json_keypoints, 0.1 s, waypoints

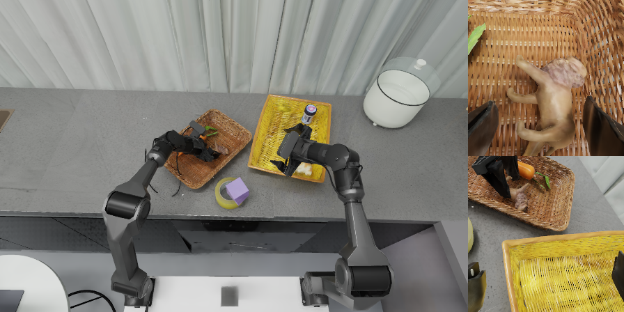R 354 -168 230, 59 54 -60, 81 -46 38, 96. L 462 69 50, 37 -58 -72, -75 -65 13, 68. Camera -86 -10 874, 53 -1 -84, -1 -100 1
{"right": {"points": [283.0, -232.5, 302.3, 307.0, -141.3, 208.2, 400.1, -194.2, 251.7]}, "left": {"points": [417.3, 138.5, 137.4, 429.2, 40.5, 56.2, 495.1, 97.6, 44.7]}}

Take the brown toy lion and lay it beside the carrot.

{"right": {"points": [293.2, -238.4, 299.8, 324.9, -148.0, 207.0, 414.1, -206.4, 253.4]}, "left": {"points": [413.1, 140.0, 140.6, 423.3, 41.6, 59.0, 491.7, 99.5, 47.8]}}
